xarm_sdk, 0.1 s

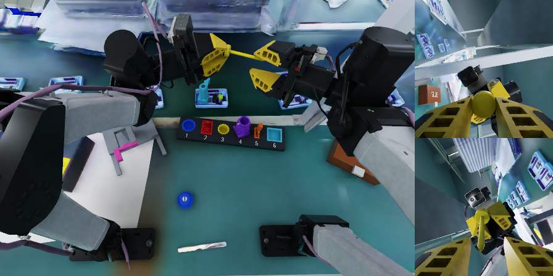R 322 -104 278, 55 82 -13, -35 9 -93, 33. L 357 -34 275, 19 -97 14, -14 12 98, 22. Camera 22 2 590, 41 -1 -91, -2 -100 0
right.set_servo_cartesian([322.2, -104.2, 277.6, -97.9, 19.7, -36.6])
right.set_gripper_position(296)
left.set_servo_cartesian([356.8, -33.8, 274.7, 81.7, -6.3, 12.2])
left.set_gripper_position(201)

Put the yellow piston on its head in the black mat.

right.set_servo_cartesian([333.9, -97.7, 279.6, -97.5, 19.3, -37.7])
right.set_gripper_position(305)
left.set_servo_cartesian([356.8, -33.8, 274.8, 81.7, -6.3, 12.2])
left.set_gripper_position(66)
